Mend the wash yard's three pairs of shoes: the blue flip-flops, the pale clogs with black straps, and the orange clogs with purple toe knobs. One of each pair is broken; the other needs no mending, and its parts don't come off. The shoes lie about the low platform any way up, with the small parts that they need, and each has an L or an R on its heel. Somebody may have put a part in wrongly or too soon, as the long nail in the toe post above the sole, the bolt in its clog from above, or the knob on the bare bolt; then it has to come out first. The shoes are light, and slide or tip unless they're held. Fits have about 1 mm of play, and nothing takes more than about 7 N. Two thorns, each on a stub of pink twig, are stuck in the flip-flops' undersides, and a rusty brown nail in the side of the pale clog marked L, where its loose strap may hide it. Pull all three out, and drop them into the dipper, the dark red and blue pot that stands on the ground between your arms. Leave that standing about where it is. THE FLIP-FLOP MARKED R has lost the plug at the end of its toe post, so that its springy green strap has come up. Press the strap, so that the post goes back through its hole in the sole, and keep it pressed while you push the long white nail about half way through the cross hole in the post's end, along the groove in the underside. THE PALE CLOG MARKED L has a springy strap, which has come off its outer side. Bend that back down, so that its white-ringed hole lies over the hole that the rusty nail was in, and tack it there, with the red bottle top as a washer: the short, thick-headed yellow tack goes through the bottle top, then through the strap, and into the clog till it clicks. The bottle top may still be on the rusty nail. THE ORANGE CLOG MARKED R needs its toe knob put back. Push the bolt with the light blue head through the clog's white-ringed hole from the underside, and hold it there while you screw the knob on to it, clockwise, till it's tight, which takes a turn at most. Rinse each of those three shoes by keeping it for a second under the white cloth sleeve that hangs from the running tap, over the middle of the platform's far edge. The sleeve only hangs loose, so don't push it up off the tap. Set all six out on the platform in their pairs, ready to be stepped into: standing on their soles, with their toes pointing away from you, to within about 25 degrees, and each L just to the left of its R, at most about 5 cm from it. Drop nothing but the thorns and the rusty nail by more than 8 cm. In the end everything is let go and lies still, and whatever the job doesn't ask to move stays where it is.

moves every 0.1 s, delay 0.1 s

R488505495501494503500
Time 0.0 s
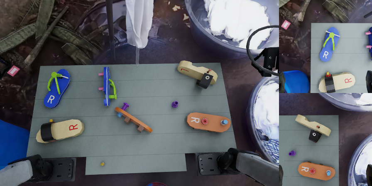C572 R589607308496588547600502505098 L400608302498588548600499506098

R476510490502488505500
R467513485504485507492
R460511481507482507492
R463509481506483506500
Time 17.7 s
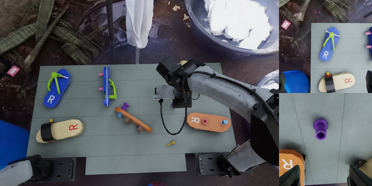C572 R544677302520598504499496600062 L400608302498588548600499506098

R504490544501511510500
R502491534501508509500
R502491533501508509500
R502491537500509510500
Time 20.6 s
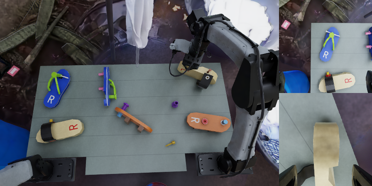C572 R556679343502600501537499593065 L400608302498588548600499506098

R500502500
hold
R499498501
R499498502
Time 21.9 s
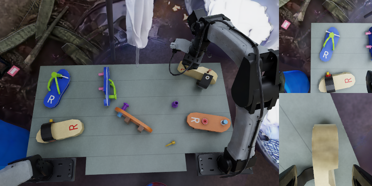C572 R556680343500600500540500592065 L400608302498588548600499506098

hold
R499509499500499500500
R498517498499499501500
R499517495
R500522490495499500500
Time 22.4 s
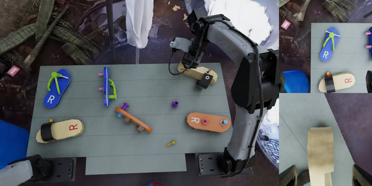C572 R556681345499600502540498592065 L400608302498588548600499506098

R501524490496499500500
R501524491496499500500
R501522489496499499500
R501519490496499500500
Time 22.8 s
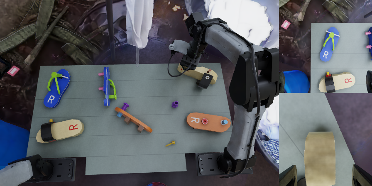C572 R555686345499600501540499592065 L400608302498588548600499506098

R501517491497499500500
R500517492
R500517492
R501517492498499500500
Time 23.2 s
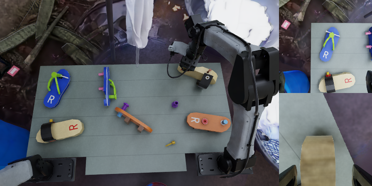C572 R555689346499600502540499592065 L400608302498588548600499506098

R501514491
R501511490497499500500
R501508490497499500500
R501508491497499500500
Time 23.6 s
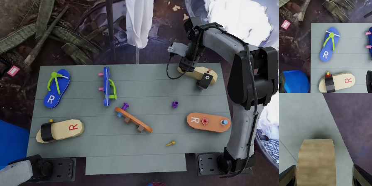C572 R555690346499600502540498592065 L400608302498588548600499506098

R501508491497499500500
R501508491497499500500
R501506492
R500504495
R500502498
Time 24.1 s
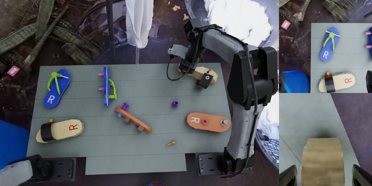C572 R556692344499600500539500592065 L400608302498588548600499506098

hold
R500500500500499500460
R500500500500500499460
R500500500500500500460
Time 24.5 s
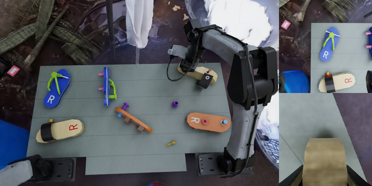C572 R556692344499600500539500592034 L400608302498588548600499506098

R500500499500500500466
R500500499500500500467
R500500499499500500467
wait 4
R498486507503502500490 L504504496500501503500
R497473513506503501490 L509508493500501505500
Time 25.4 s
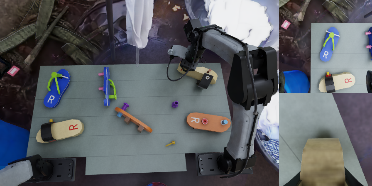C572 R556692344499600500539500592034 L400608302498588547600499506098

R496468515507504501490 L510507491500501505500
R494464509508507500490 L518507489503503507486
R492461501509511499490 L526510488505506508486
R493459496509512498490 L528512487504506508493
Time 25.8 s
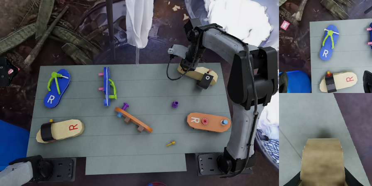C572 R556691343499600498543502590034 L407612299496587549600506498085

R486453489512514499490 L527512487504506508489
R479451486515516500490 L529514489505507508489
R478452484516517500490 L528514489504507507495
R477453484518518501490 L529513489505507507489
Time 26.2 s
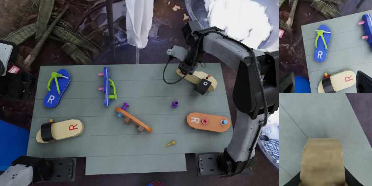C572 R550684335499600504553497585034 L420617295497585552598514484075

R479456483518519501490 L530513491506507507489
R480458482518519501490 L530513491506507507495
R480459484517519501490 L528514492505507507490
R480460486517518501490 L528515493504507507490
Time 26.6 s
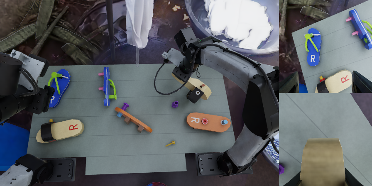C572 R543677327500599515564489576034 L432623292499583556593521470059

R481461488518518502490 L530517493504508507495
R487465494516515502490 L520512496503504506500
R487465495516516503490 L521512495503505506489
R484465494517516503490 L526513494504507506489
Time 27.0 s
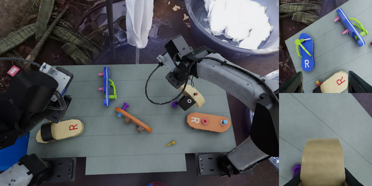C572 R538673321502597523573483566034 L442627289501581558587528460049

R479463490519517503490 L533517491504510507495
R485466496516514504490 L520512495503505505500
R483461500517515505490 L520512495503505506490
R480457503519516506490 L525512493505508506490
